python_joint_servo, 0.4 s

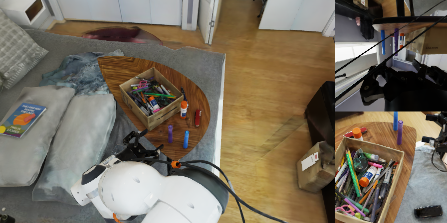R joints 15 4 28 -141 -83 86 148, 480 78 116, 57 -82 -5, 82 57 2, 84. Camera -9 102 949, 59 -9 -80, -14 -99 0
arm.servo_j([0.269, 0.076, 0.485, -2.460, -1.454, 1.499, 2.589])
arm.gripper.move(0.084)

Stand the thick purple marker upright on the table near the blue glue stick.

arm.servo_j([0.266, 0.065, 0.492, -2.461, -1.436, 1.495, 2.566])
